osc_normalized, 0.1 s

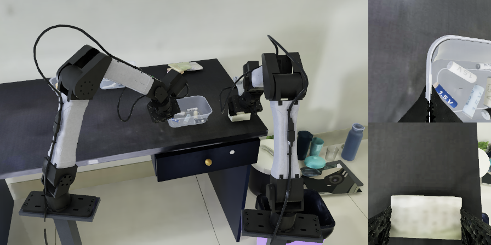R 501 -206 30, 50 19 -85, 34 -94 -1, 74. L 401 64 63, 62 4 -79, 36 -90 24, 1. Camera -644 -117 819, 80 9 -60, 11 -99 0

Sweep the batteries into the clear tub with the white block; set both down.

[0.000, 0.000, 0.000, 0.000, 0.000, 0.000, -0.17, -0.001, -0.001, -0.017, 0.000, 0.000, 0.000, 1.00]
